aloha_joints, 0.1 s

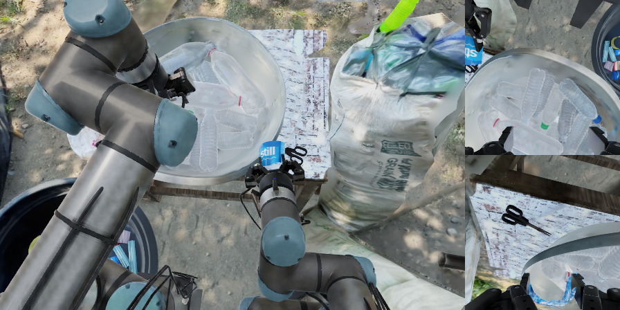R joints 91 -112 158 -187 -87 -11, 379 -57 709, 76 7 -64, -19 98 -12, 54. L joints 69 -107 103 -94 -90 -42, 422 189 880, 13 -5 -99, -35 93 -10, 88. Camera 71 -15 1498, 37 7 -93, 10 -99 -4
[1.206, -1.871, 1.795, -1.636, -1.574, -0.735, 1.00, 1.591, -1.949, 2.760, -3.256, -1.525, -0.197, 0.61]

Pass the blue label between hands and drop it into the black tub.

[1.229, -1.597, 1.648, -1.554, -1.793, -1.014, 1.00, 1.454, -1.911, 2.640, -3.100, -1.046, -0.503, 0.16]
